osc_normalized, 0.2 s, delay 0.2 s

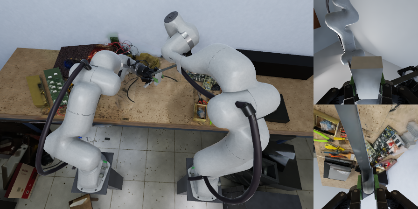R 576 -210 347, 15 -43 -89, 93 37 -2, 23. L 472 -27 285, -59 -74 31, 77 -64 -4, 42. Camera -175 -32 1109, 49 1 -87, 6 -100 2

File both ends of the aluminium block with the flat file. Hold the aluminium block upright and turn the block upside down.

[-0.060, 0.171, 0.000, -0.017, -0.007, 0.075, 1.00, 0.000, 0.000, 0.000, 0.000, 0.000, 0.000, 0.95]
